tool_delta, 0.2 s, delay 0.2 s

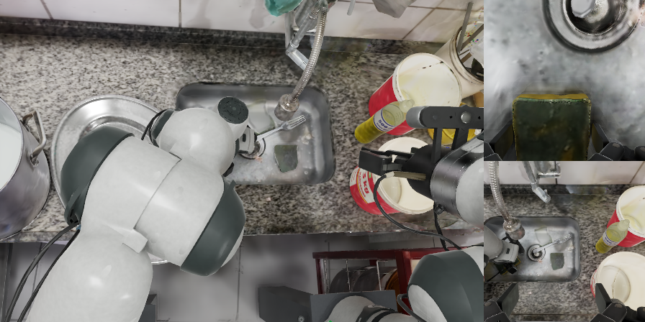R 348 577 176, -1 89 46, 100 0 4, 89. L 73 1081 283, -7 100 -6, 64 0 -77, 89. Camera 1084, 15 96 25, 99 -16 0

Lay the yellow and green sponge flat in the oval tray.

L501501500500500500460
